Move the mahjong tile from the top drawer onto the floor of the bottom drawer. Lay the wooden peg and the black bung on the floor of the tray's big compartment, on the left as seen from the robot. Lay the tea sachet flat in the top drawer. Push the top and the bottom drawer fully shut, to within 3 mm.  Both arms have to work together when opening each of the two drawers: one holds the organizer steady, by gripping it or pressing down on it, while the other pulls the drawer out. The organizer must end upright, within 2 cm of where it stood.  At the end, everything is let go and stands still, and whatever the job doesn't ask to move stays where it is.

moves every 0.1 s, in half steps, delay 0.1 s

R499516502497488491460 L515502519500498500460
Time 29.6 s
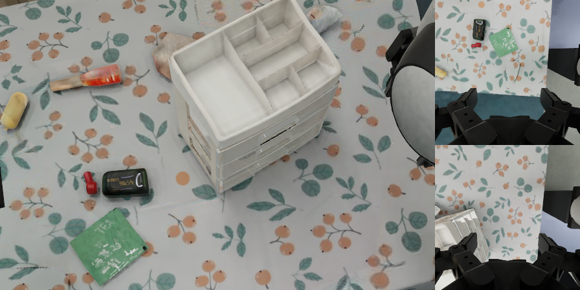C566 R555642320501600499526499403085e585556207 L435639292502600504524503403085e463556175

R498530501495476482460 L533504537500496500460
R494540505492472477460 L546508556498494499460
R496538507494472479462 L545508558498492501465
R498536506496470480471 L542506555500492500475
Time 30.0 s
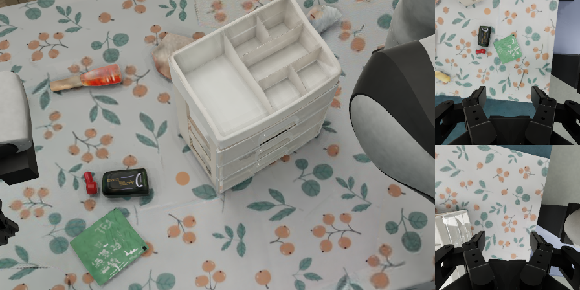C566 R555648319514599496541490409058e583553212 L442640300502600503527503404056e462553181

R496538507498470480480 L544506553500494500485
R494538505498470480489 L544508553498494499495
R494540506498470480500 L544508555498494501500
R492540506500468481500 L544506555498494499500
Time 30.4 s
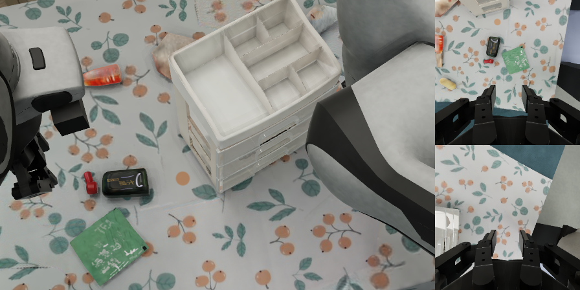C566 R554656320529596498559481421033e581551219 L451641311501600503532502405036e461550192

R490540505501468484500 L544506553500492500500
R490540505505468485500 L542506555500492500500
R489540507505466485500 L544508555500494500500
R488542507506466487500 L544508553498494501500
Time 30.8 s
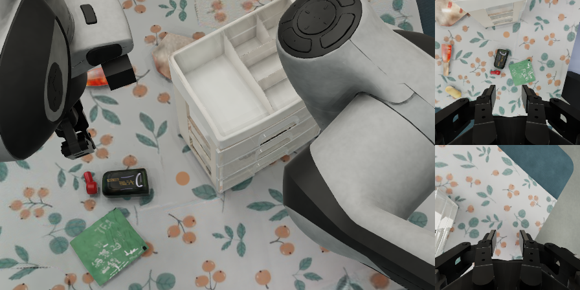C566 R552664321540591508573473437033e578550224 L460643321501600503537502407036e460548204

R486542506507466490500 L542506555498494501500
R485540508509466492500 L544506555498494501500
R484542505509466492500 L542506555500492500500
R481540507510466495500 L542508553499492502500
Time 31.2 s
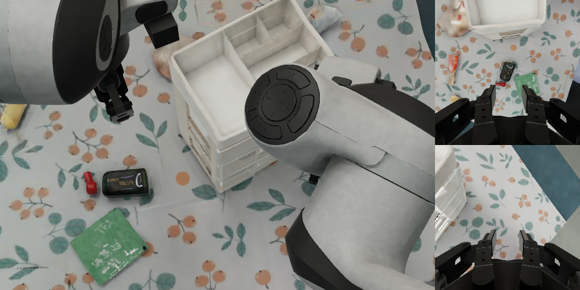C566 R548672322543587523585469457033e575549227 L469644332501600502541501409036e459548216

R481542507511466497500 L544508553499494502500
R481542507510466501500 L544508555498494501500
R483542509509464505500 L542506555498494499500
R480540511508464507500 L540506552498494501500
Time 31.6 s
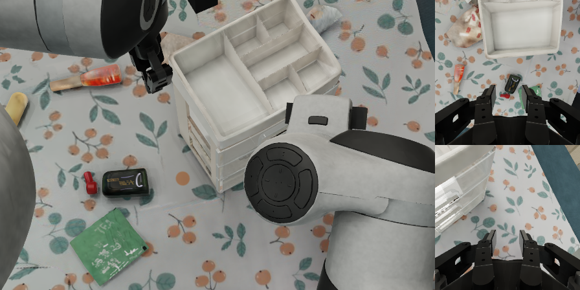C566 R544681323536585539593470479033e572549230 L478646343501600501545501411036e459550228

R481540509508466509500 L543506551498494501500
R479542506507466511500 L544506553498492501500
R478540510507466512500 L543506557498492499500
R478540510506466514500 L539506550
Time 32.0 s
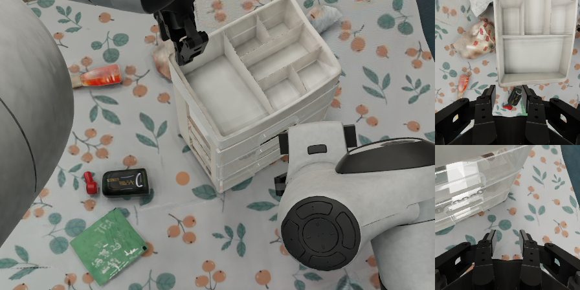C566 R540689324519584551597477502033e569548239 L487647354501600501550500413036e459554240

R476538511505466516500 L537506545499496502500
R474540509505464518500 L520502525
R476540509504464520500e494512580 L506500508
R481528507502476515500e494510555 L494500498
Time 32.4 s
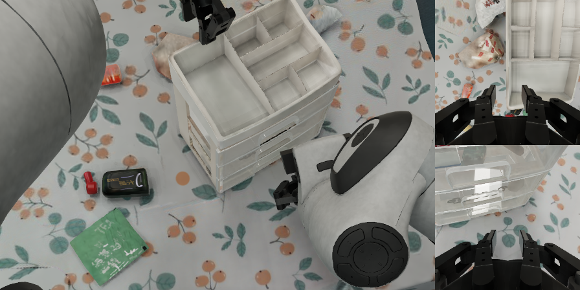C566 R536696326499583556596485523033e568549252 L494648361500600500552500414036e459558249

R483526507502476513500e492510546
R485522508503478511500
R486522506502480513500
R489514503500488508500
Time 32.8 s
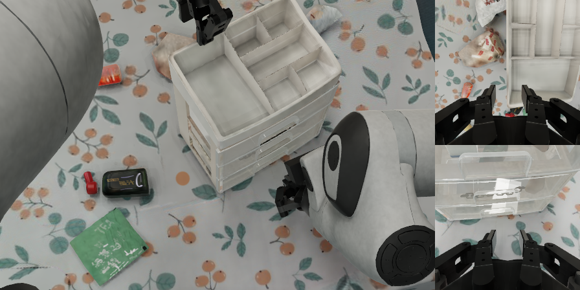C566 R532701327483581555592493539033e567551261 L493648361500600500552500415036e459558248

R491512501501494502500
R498506501501494504500
R496510501500490508500e573510543
R499510504500488508500e646526570
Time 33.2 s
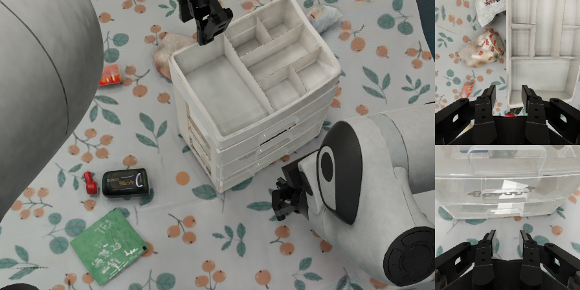C566 R530703326478581555590495544033e568552266 L493648361500600500552500415036e459558248

R491510510502484513500e694544585
R476502516505482516500e724562581
R476488522507486517500e706560557
R482478526509492513500e659546528
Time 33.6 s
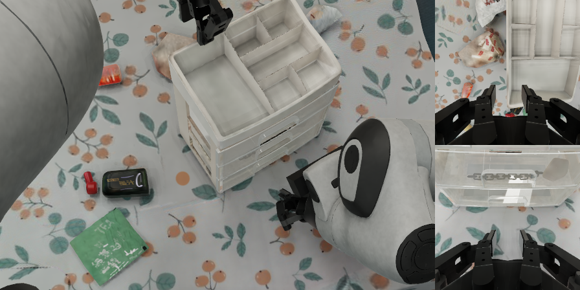C566 R531708324473582550587498550033e583556275 L493648361500600500552500415036e459558248

R489478522508496509500e592528505
R496492505
R493500496
R496498501
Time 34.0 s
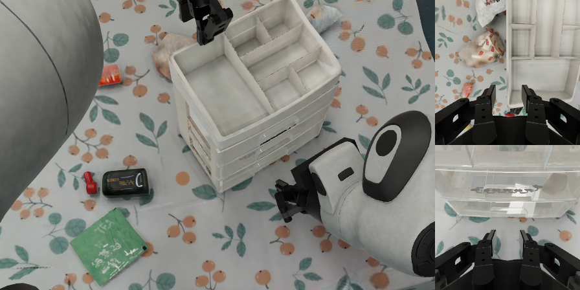C566 R529706327468579552585500553033e602562279 L493648361500600500552500415036e459558248

hold
hold
hold
hold
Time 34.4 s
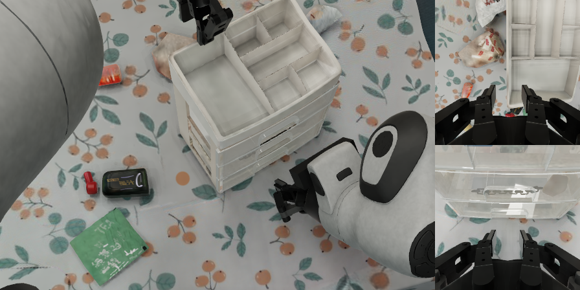C566 R529705328468579552585500552033e601562279 L493648361500600500552500415036e459558249

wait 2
R498502501 L500508500
R496506505 L500514500
R495510509e536526519 L500520500
R495512511e547534525 L498518501
R497516510 L498516501
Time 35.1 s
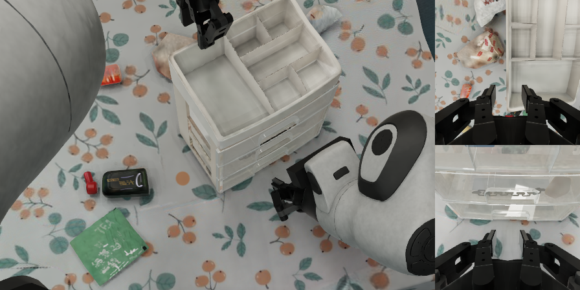C566 R528706328467579552585500553033e603564281 L493651361500600500552500415036e459558249

R497516510 L498516501
R491512510e521526521 L498518499
R489512509e531532522 L498518499
R497516510 L498518499
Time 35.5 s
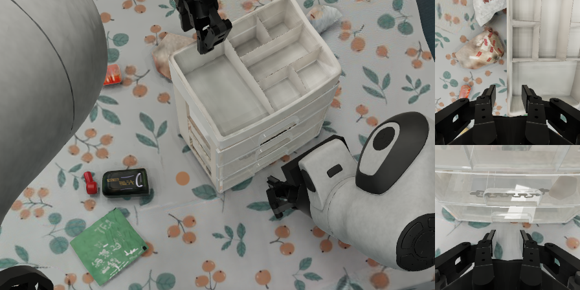C566 R527709330467578553585500553033e608569285 L493654361500600500552500415036e459559250

R501516511 L498518499
R496508507e515520511 L498510499
R494508505e522524511 L498510499
R499510504 L498510501
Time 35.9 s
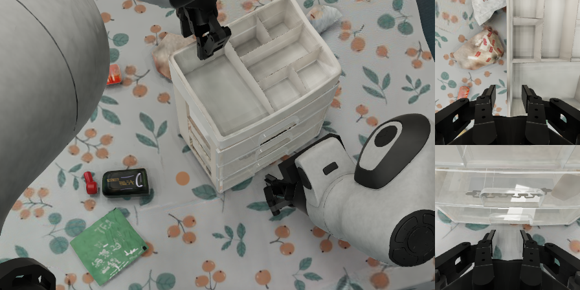C566 R526711332467579552585500553033e613574287 L493657361500600500552500415036e459559251

R501508504 L498512499
R496506505 L500512500
R494506505e520524508 L500512500
R499508504e530530505 L498512499
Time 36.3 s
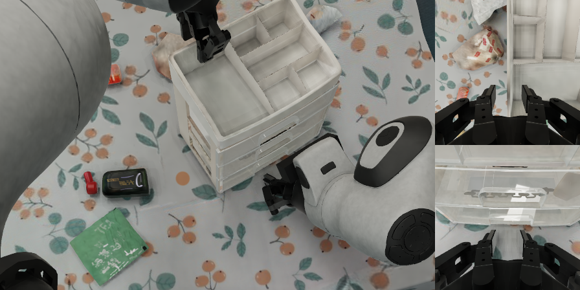C566 R526712332467579553585500553033e617578289 L493659361500600500552500415036e459560252

R501506502 L498508501500500500464
R504502501 L498500499500500500464
L500498500500500500467
L499500498500500500478
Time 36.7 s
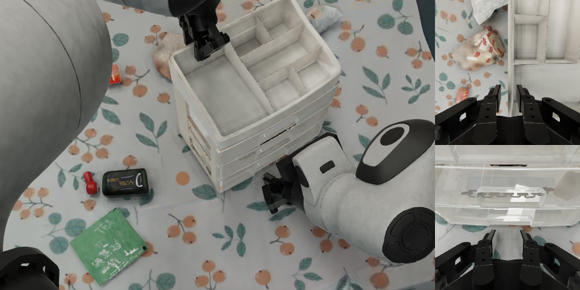C566 R526713333467579553585500552033e620581289 L493660361500600500552500415017e459560252

L499500498500500500488
L498500499500500500493
L498500499500500500493
L498500499500500500493
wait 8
R497502510
R495504517 L500502500
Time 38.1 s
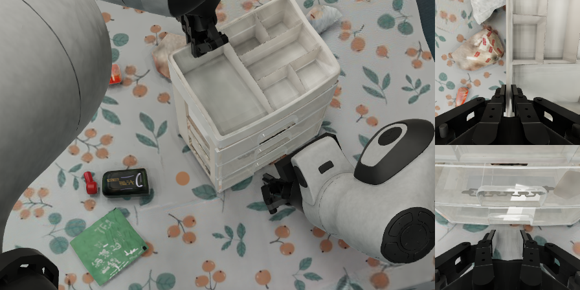C566 R525713333468579552585500552033e619581289 L493660361500600500552500415007e459560252

R492506520 L500504500
R495504509e521526506
R496504507e527528502
R497502510
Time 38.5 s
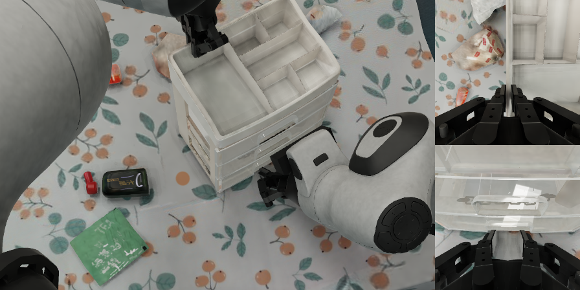C566 R524714336468579552585500552033e619583291 L493660361500600500552500415007e459560252

R493500515
R493500510
R496504507500500500537e516520503
R498504506500500500537e523526501
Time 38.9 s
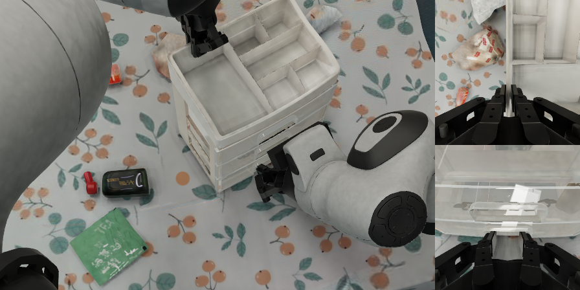C566 R523714338468579552585500552035e621586292 L492660361500600500552500415007e459560252

R500504506500502500533
R499500504500500500525 L502504499
R499498502502500499518 L503504497
R499498502502500499518 L503504497
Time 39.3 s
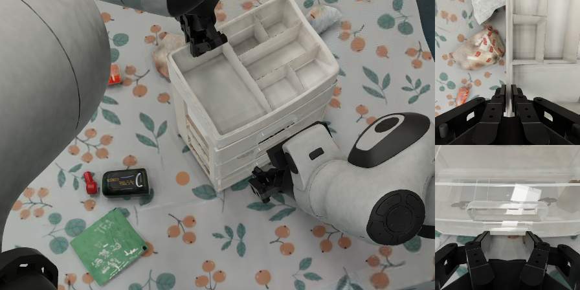C566 R523715338468579552586501552052e624588292 L492660362500600500552500415007e459560252

R499498502502500499518 L503504497
R499498502502500501518 L503504497
R499498502500500500518 L503504497
R499498502500500500518 L503504497
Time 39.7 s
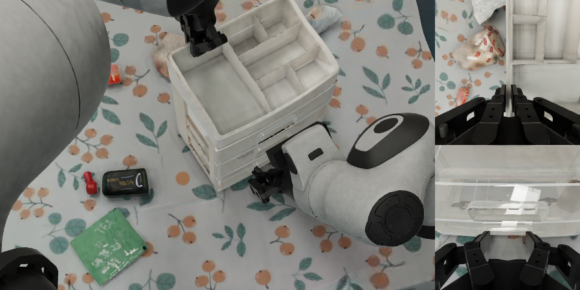C566 R523715338468579552586500552052e624588292 L492660362500600500552500415007e459560252

R499498502500500500518 L503504497
R499498502500500500518 L503504497
R507498492500500500518 L503504497
R513498479500500500518 L503504497
R524498463500500500518 L503504497
R528498456502500501518e536502465 L503504497
R528498456502500501518e538506464 L503504497
R524498461502500501518 L503504497
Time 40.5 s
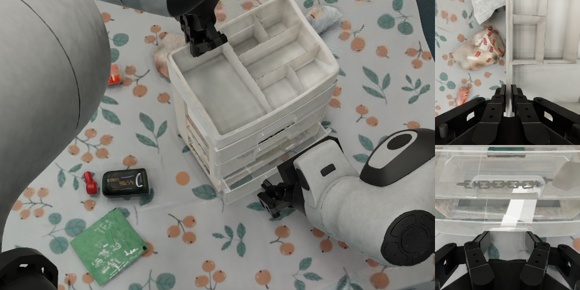C566 R527715331468579552586500552052e627587288 L492660362500600500552500415007e459560252

R515498477500500500518 L503504497
R512498483500500500518 L503504497
R510498482500500500518e520508481 L503504497
R513498479500500500518e529514475 L503504497
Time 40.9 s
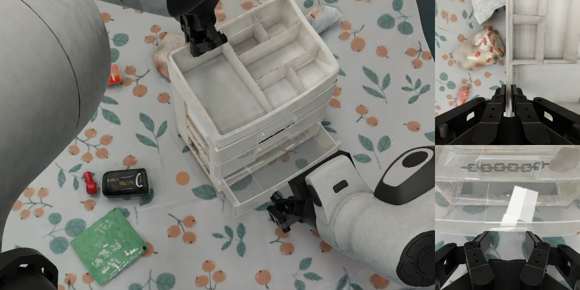C566 R530715326468579552586500552052e632588283 L492660362500600500552500415007e459560252

R512500481500500500518 L503504497
R505500491502500501518 L502504499
R504500493502500501518 L502504499
R505500489500500500518 L502504499
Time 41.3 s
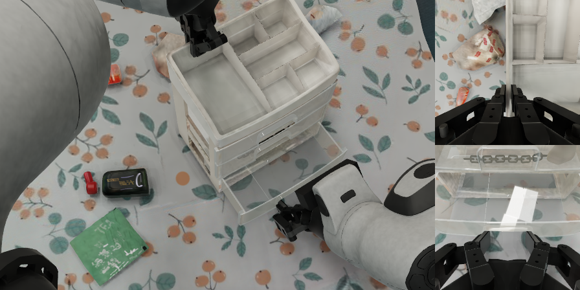C566 R532714323468579553585500552052e635589279 L492660362500600500552500415007e459560252

R509500484500500500518e521512479 L503504497
R509500484499500502518e526518477 L503504497
R505500491499500502518 L503504497
R501500496499500502518 L503504497
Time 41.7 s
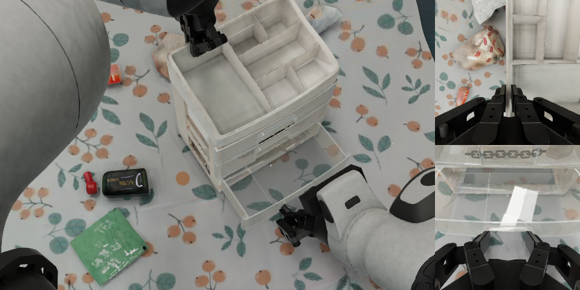C566 R534714321468579553585500552052e638590277 L492660362500600500552500415007e459560252

R498500499500500500488 L503504497
R498500499500500500488 L503504497
R498500499500500500488 L502504499
L502504499
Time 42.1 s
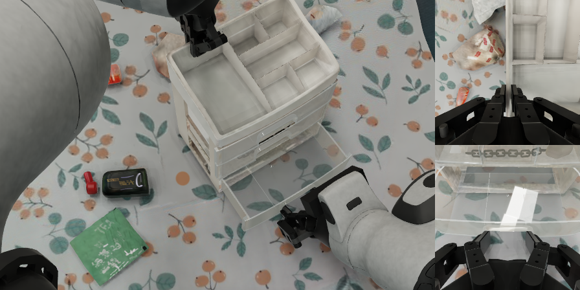C566 R534714321468579553585500552050e638591276 L492660361500600500552500415007e459560252

R501502498500500500492 L502504499
R501504498 L502504499
R501504498
R500500500
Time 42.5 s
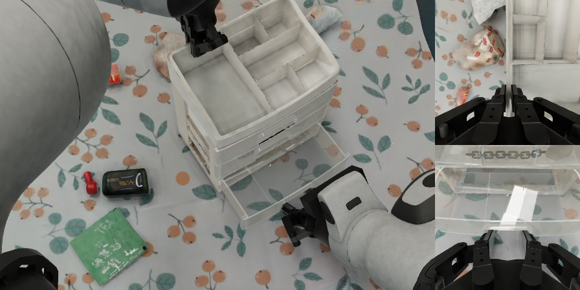C566 R534714321468579553585500552040e638591276 L492660361500600500552500415007e459560252

hold
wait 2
R509486486493500496500
R516470474488500492500
R513432477485500489500
